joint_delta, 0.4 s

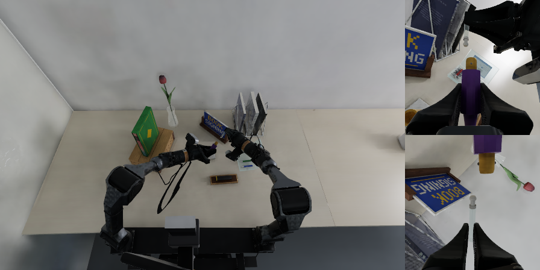R joints 6 93 -48 -58 -30 -77, 437 -163 212, 80 48 -36, -1 61 79, 7. L joints -34 115 -62 55 -42 -63, 364 -87 163, 35 -88 -30, -77 -46 45, 22. Camera -100 -24 1043, 53 -2 -85, -2 -100 1

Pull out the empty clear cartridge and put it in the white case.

R586506502593821627493 L500500500500500500478
